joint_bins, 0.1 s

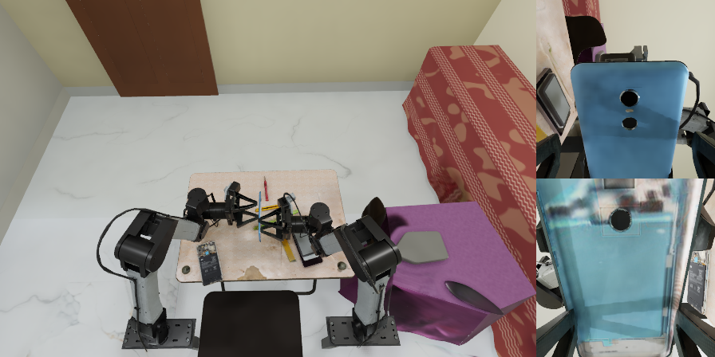R joints 24 112 38 75 -66 91, 290 -11 161, 0 100 0, 0 0 -100, 72. L joints -20 118 50 67 71 -88, 343 19 158, 0 -100 -1, -1 -1 100, 95. Camera -81 -35 983, 55 1 -83, -1 -100 -1

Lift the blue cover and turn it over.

128 128 128 128 128 128 158 127 128 129 128 128 128 250
